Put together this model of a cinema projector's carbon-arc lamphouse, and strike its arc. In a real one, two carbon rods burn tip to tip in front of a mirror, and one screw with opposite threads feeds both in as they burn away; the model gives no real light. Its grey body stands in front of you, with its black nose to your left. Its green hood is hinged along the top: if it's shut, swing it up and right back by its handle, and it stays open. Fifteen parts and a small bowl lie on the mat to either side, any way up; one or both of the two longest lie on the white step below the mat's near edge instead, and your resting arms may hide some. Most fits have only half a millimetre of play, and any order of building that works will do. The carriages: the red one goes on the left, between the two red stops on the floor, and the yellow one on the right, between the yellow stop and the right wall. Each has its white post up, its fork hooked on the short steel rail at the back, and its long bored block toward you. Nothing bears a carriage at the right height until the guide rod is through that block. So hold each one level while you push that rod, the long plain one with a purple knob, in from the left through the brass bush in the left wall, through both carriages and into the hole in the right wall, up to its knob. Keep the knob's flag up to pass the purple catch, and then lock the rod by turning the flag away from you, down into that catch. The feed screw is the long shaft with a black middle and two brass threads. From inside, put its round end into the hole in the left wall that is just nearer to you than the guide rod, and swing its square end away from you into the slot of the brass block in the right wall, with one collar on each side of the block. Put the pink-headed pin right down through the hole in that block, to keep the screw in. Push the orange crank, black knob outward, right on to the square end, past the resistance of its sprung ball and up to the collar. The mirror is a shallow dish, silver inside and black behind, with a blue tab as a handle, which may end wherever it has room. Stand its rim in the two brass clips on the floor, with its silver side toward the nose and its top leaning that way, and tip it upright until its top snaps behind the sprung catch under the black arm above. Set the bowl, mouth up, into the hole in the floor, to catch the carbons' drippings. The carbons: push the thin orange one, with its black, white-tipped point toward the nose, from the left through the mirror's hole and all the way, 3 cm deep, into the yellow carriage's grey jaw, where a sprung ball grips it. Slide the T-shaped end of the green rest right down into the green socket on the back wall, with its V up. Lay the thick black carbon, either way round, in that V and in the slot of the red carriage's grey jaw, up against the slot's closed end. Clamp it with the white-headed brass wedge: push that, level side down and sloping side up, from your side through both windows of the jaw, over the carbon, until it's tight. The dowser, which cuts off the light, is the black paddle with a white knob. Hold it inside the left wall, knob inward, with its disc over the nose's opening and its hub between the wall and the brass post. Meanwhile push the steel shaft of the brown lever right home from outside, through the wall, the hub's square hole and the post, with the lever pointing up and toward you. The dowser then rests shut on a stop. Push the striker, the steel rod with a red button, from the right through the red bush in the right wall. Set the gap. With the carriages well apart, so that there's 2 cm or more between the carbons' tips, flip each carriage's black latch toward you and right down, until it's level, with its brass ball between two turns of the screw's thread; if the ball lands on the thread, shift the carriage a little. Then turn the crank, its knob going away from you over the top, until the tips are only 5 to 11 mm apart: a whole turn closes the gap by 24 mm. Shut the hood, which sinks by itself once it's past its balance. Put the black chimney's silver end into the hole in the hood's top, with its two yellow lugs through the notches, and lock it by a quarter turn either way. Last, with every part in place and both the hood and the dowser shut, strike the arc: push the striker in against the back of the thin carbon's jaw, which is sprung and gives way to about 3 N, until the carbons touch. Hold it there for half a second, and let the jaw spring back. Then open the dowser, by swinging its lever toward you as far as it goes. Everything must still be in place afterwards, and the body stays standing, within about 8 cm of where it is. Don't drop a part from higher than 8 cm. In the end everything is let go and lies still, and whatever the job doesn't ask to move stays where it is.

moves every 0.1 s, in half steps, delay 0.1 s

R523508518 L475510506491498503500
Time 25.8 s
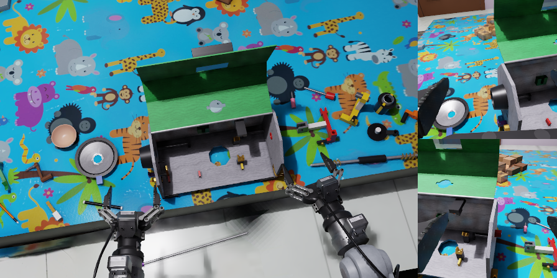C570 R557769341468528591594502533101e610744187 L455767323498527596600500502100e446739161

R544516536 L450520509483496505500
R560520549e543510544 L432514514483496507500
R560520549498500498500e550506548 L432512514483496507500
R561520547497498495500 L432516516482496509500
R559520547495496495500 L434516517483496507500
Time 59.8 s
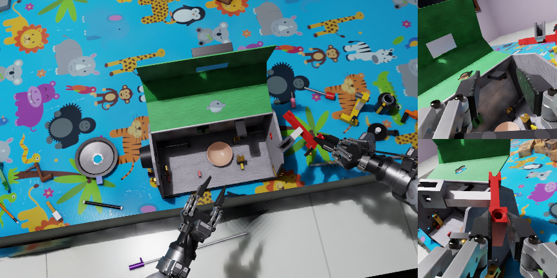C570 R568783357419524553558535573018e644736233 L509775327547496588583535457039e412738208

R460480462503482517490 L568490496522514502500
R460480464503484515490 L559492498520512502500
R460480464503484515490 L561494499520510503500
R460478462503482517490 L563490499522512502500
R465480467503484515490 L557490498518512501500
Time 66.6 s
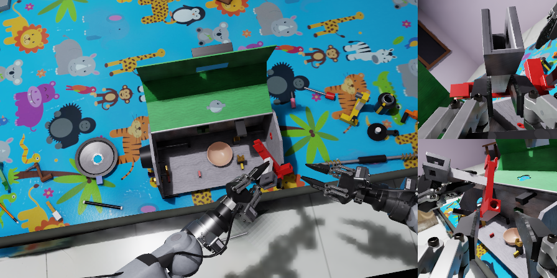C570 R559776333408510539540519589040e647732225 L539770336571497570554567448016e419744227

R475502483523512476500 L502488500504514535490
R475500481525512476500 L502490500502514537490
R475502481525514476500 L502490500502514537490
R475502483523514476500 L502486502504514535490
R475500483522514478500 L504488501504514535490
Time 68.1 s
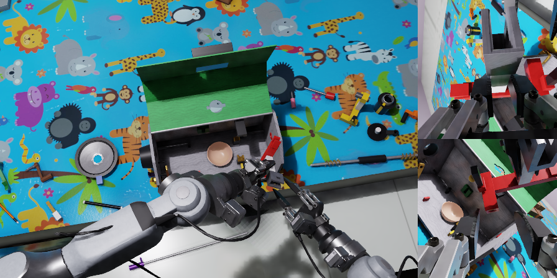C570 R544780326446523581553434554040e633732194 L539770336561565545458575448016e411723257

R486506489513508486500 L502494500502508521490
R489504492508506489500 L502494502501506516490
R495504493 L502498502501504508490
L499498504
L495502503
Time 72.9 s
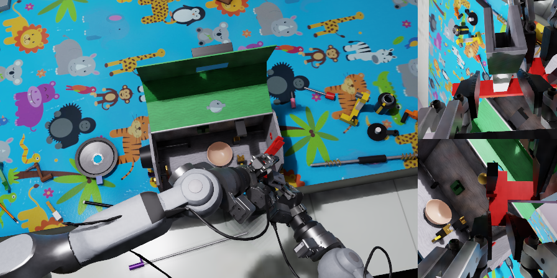C570 R535783336452522585550427547018e623744199 L539769335555571543448570451039e413719263

L461450467500500500500
L462452465498498500500
R484516501491494496490 L462498471494492499500
R469532505481488493490 L466538476490488500500
R466524508485488493490 L470558474486488502500
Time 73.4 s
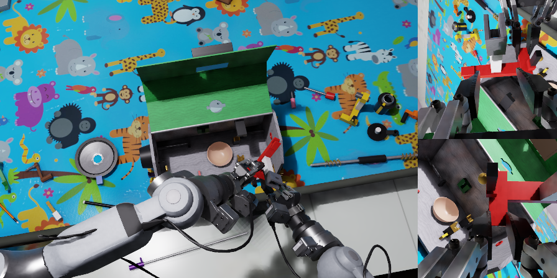C570 R532788335449531581546430555018e623746202 L527765328553573544451568446039e405715254

R468520509487488494490 L472560475486490500480
R466528506483488493490 L470564476486488500480
R470528509483488491490 L465572478486486502487
R478514508491492494490 L481548482490490500500
R478516508491492496490 L479548482487490502500e500520476
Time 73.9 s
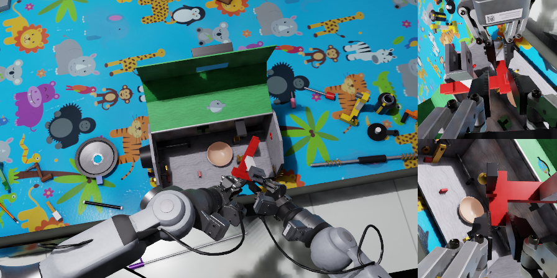C570 R525794337444544571535435568018e623750213 L521779324548577541457562434020e403718247

R473528503485490493490 L473558481487488502500
R470530509483488493490 L467568480486486500500
R478516508491492496490 L476548486490490500500
R480518509491494494490 L475550483489490502500
R473530503485490493490 L473558481488488500500
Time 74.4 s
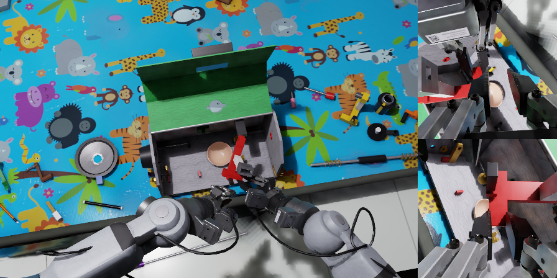C570 R519800337442554561527443577018e621753222 L515790321544581538462556426020e403721242

R468528509483488493490 L466572476484486501500
R480516509489492494490 L476550484487490502500
R478516508491492496490 L478548484490490500500
R471528505485490493490 L473558481488488500500
R468532509483490491490 L464570475484486501500
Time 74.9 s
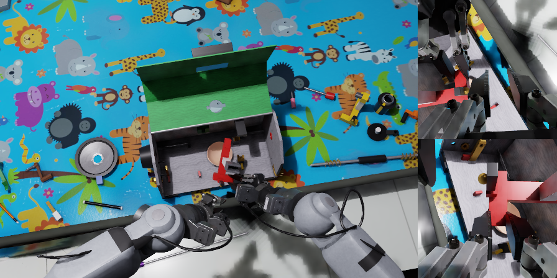C570 R512809337440566545515454587018e617757235 L508804316540585534471547417020e403723238

R478516510491492496490 L475548483489490502500e506520479
R478520508489492496490 L478550486489490502500e510522479
R473530503483490493490 L478558484488486500500
R466528508483488493490 L473570483486484500500
R480518509491492494490e467508535 L482548487490490500500
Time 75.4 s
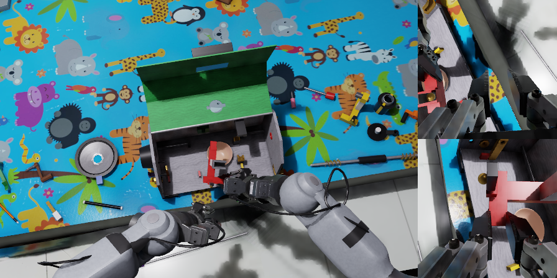C570 R504815338441575530504466594018e611758248 L501819312536589529480538410020e405727234

R480520511489494494490e463508534 L482548489490490500500
R471528505483490495490 L480560486488488500500
R470530511483490493490 L473574481484486501500
R482522509491494494490 L484548487489490502500
R479522506489492494490 L484548489490490500500e514522488
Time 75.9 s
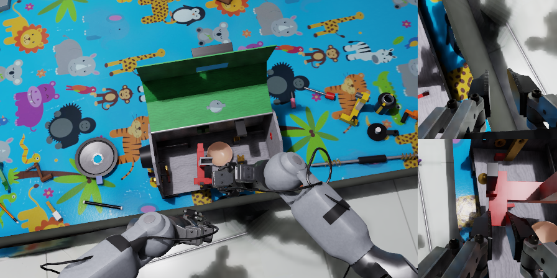C570 R498821339443580517496476597018e602759261 L496832309533591524489529405020e407731232

R475530504483490493490 L482560487488488500500e519528487
R468530511483488493490 L471574481486486502500
R481522507489492494490 L482548487490490500500
R481522507489492494490 L482548489490490500500
R475528504483490493490 L482558487488488500500
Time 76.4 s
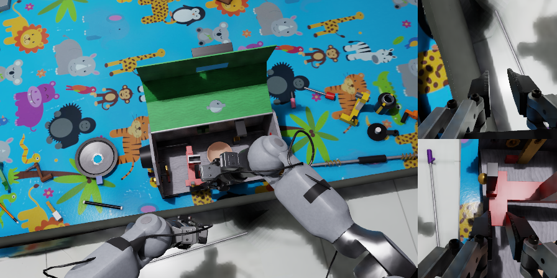C570 R493828339447585501486490598018e592757272 L491845307531593518498520402020e411736231

R468530509483490493490 L475572481486486502500
R480522509489494494490e472474554 L482548487490490500500
R495512503494498497490e500480535 L482548489490490500500
R509506506 L480560488488486500500
R506502503 L475572481486484502500
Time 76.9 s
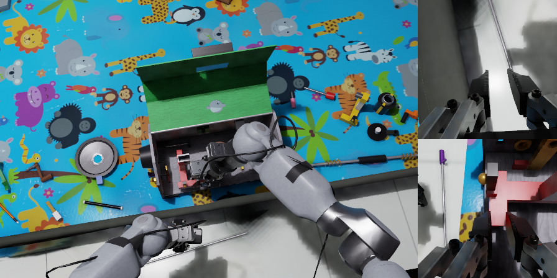C570 R488832340450586491480499598018e586753282 L486859304529595512508510401020e415740232

L480548484489490502500
L480548488490490500500
Re512490512 L480560486488488500500
Re514488515 L473568481486486502500e534528502
R505500505 L483548483489490502500e527522499
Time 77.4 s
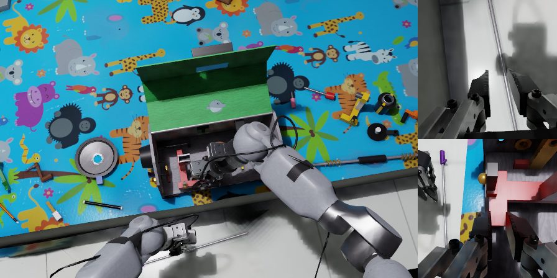C570 R488832339450586491481499598018e587752283 L481872301528596506517501401020e420745233

L484540489492492501500
L488538490492492501500
L486536489492492501500
L489528492494494501500
L491522494496494501500
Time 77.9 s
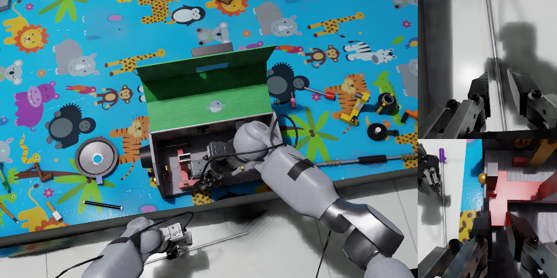C570 R488832340450586491480499598018e588751284 L477882298527596501524494403020e426749234

Re510492512 L494516497
Re510490512 L496514497496496499500
R504502501 L497516495
L496514497496496499500
L496512499
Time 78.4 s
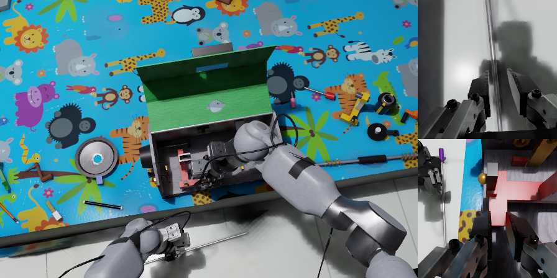C570 R488832340450586491481499598018e589750285 L476886297527596499526492404020e428750235

L498508502
hold
hold
L501498504
L501498504
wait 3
L504506501
L504512501502500500500
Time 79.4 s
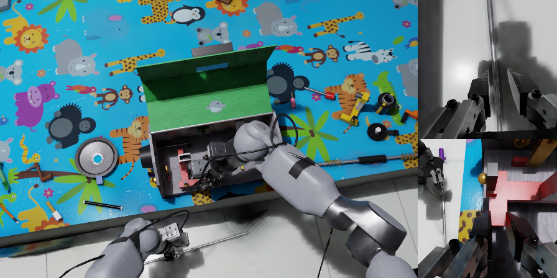C570 R488832340450586491481499598018e589750285 L476888297527596499528491404020e430751236

L504514499504500501500
L503516494
L504518491502500502500
L503518492
L504518491502500500500
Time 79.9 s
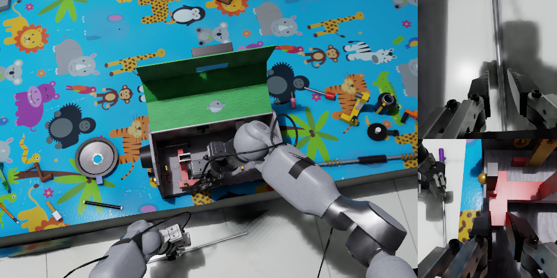C570 R488832340450586491481499598018e589750285 L477891298526597502528495404020e432752236

L504520491
L504520489502500502500
L504514491
L504514489
L501516492
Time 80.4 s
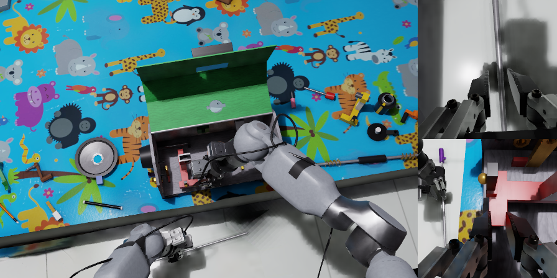C570 R488832340450586491481499598018e589750285 L478894298526597504529497404020e435753236

L503518492502500500500
L503518494
L502518490
L501514492
L501514494
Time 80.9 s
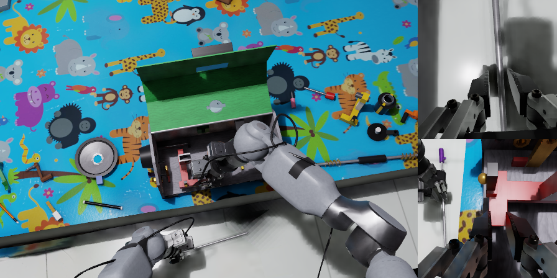C570 R488832340450586491481499598018e589750285 L479897298526596505529498404020e438755237

L503516496
L503516496
L500516498
L500516498
L500510498
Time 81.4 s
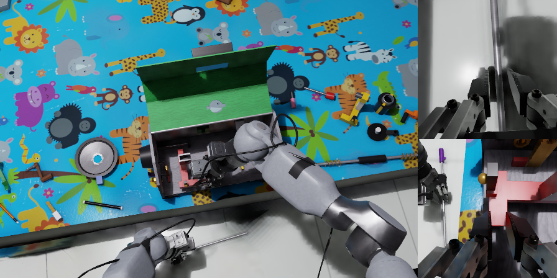C570 R488832340450586491481499598018e589750285 L480901298526596505529497404020e441756238

L498504500
hold
hold
hold
L500500498500502500480
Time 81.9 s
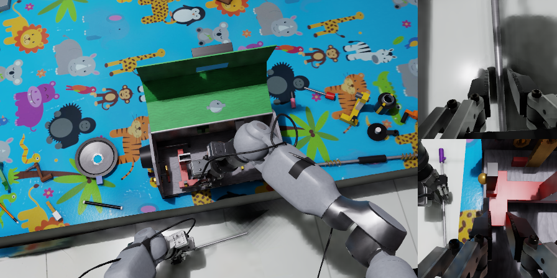C570 R488832340450586491481499598018e589750285 L479901298526597505529497404020e442756239

L500500498500500500480
L500500498500500502489
L500500498500500502493
L500500498500500500493
L500500498500500500493
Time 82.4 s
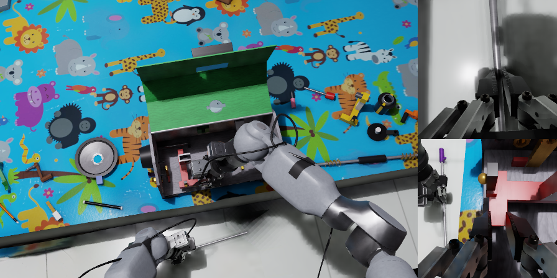C570 R488832340450586491481499598018e589750285 L479901298525597505529498404008e441756238

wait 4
L498472498
L498444498
L491428494
L483426491505502497493
L458422482504504499493
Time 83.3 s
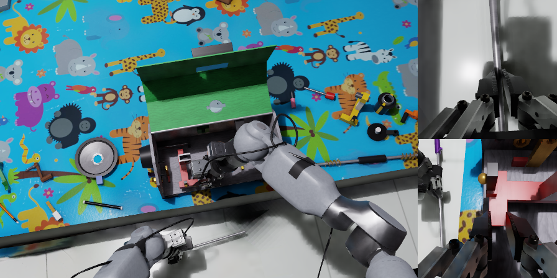C570 R488832340450586491481499598018e589750285 L476891297524597505529498404008e431751233

L442418473504504499493
L435414474506502499493
L436416470504502499493
L438416471504504499493
L434416474504504499493
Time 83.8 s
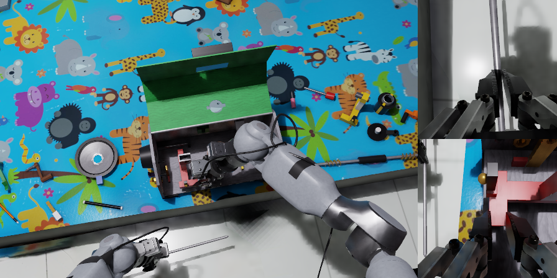C570 R488832340450586491481499598018e589750285 L459871290524597509526502404008e411737221

L428418483504504499493
L424422493506504499493
L429440510
L440456518502502500493
L444462527504502501493
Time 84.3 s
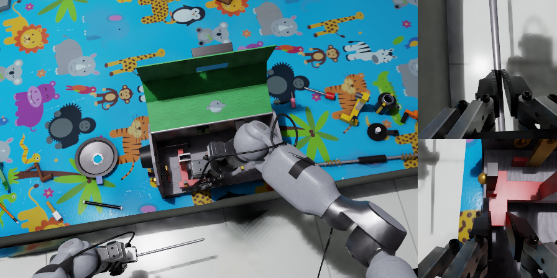C570 R488832340450586491481499598018e589750285 L440852288525596511523505403008e398720213

L457474523
L455480525
L450478532502500500493
L431472545506500503493e497494504
L452480530e500500500
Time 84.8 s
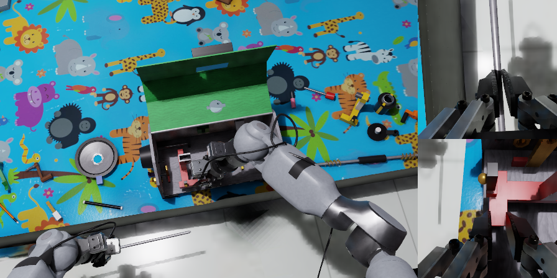C570 R488832340450586491481499598018e589750285 L427846295524596513521508403008e396716213

L456482529
L448482527500502500493
L433474543
L454480532
L456482531504500501493
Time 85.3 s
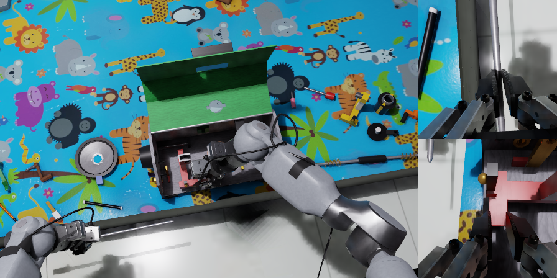C570 R488832340450586491481499598018e589750285 L417842301524596514521509403008e396715215

L451480536
L435474547506500503493
L457480535
L467488539
L468490553502502500493
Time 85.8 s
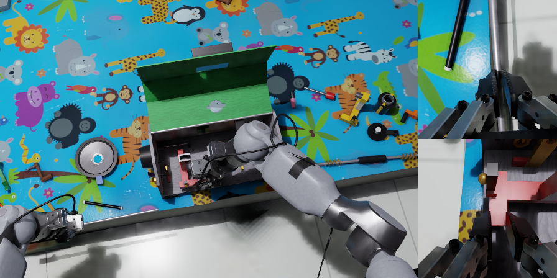C570 R488832340450586491481499598018e589750285 L406837309523596515519511402008e396716220

L462486568
L471488548
L481494541504498501493
L487498538
L491498537
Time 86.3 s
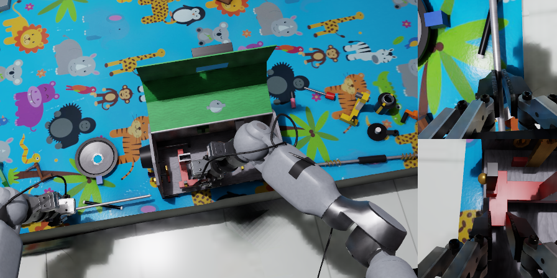C570 R488832340450586491481499598018e589750285 L401836321523596518518514403008e399719227

L490496533
L492498525502500500493
L495500519
L495500517
L495498517
